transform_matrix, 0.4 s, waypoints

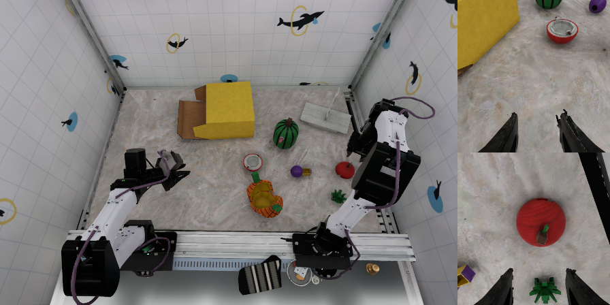R 298 -446 117, -1 1 -100, -48 -88 0, 41. L 233 181 131, 46 -73 -50, -84 -54 1, 32. Camera -165 -14 946, 50 4 -87, 2 -100 -3
right matrix: 0.878 -0.479 -0.011 0.298 -0.479 -0.878 0.010 -0.446 -0.014 -0.004 -1.000 0.117; gripper: 0.041
left matrix: 0.273 -0.843 0.463 0.233 -0.414 -0.538 -0.735 0.181 0.868 0.009 -0.496 0.131; gripper: 0.032

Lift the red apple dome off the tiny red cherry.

right matrix: 0.612 -0.791 0.001 0.300 -0.791 -0.612 0.005 -0.454 -0.004 -0.004 -1.000 0.093
left matrix: 0.274 -0.844 0.462 0.233 -0.413 -0.537 -0.736 0.180 0.869 0.010 -0.495 0.132
